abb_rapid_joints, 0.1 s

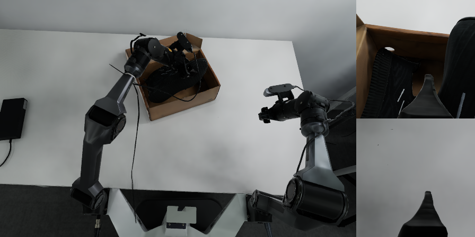R joints -14 78 -62 15 62 -33, 304 -327 170, 30 8 -95, 24 -97 -1, 60. L joints -27 127 -132 -32 66 42, 474 -28 203, 23 -65 -73, -88 -45 12, 58. Camera -48 8 882, 41 0 -91, 4 -100 2
T_ROB_R: MoveAbsJ [-13.8,78.2,-62.4,14.6,61.8,-33.0], vmax, fine, tool0;
T_ROB_R: g_MoveTo 59.6;
T_ROB_L: MoveAbsJ [-26.8,127.3,-131.8,-32.4,66.4,42.2], vmax, fine, tool0;
T_ROB_L: g_MoveTo 58.3;

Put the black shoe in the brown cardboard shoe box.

T_ROB_R: g_MoveTo 60.7;
T_ROB_L: MoveAbsJ [-27.8,129.4,-129.2,-30.4,66.2,41.5], vmax, fine, tool0;
T_ROB_L: g_MoveTo 30.1;
